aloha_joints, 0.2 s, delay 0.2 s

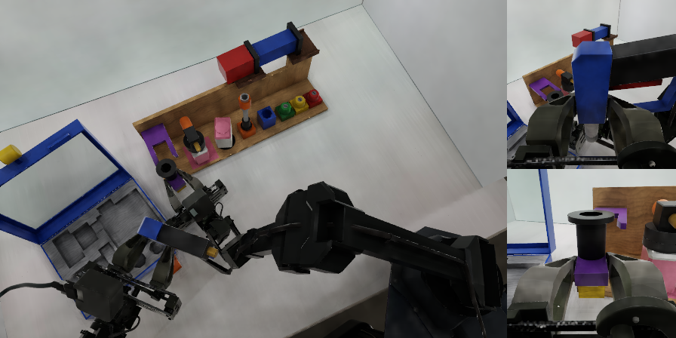R joints 49 57 12 42 -72 -14, 457 54 63, 98 18 -5, 18 -98 -2, 30. L joints -8 -9 67 55 -54 -28, 302 104 242, 61 -75 -26, -78 -63 -1, 32. Camera 153 15 763, 31 -17 -94, -51 -86 -1
[-0.147, -0.164, 1.166, 0.968, -0.941, -0.492, 0.47, 0.855, 0.993, 0.210, 0.734, -1.262, -0.239, 0.44]

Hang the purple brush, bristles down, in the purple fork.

[-0.147, -0.164, 1.166, 0.968, -0.941, -0.492, 0.00, 0.818, 1.000, 0.175, 0.715, -1.236, -0.250, 0.00]
